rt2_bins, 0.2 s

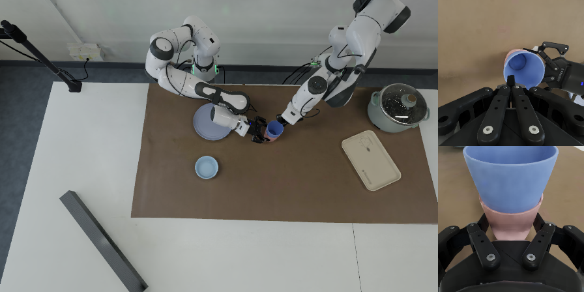R 488 -30 56, 13 90 -42, 99 -15 0, 73. L 489 13 200, 2 -9 -100, 7 -99 9, 1. Camera 953 -294 1300, -30 -1 -95, -2 100 0

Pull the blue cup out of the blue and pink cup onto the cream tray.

0 128 128 128 128 128 128 159 128 129 124 128 129 128 144
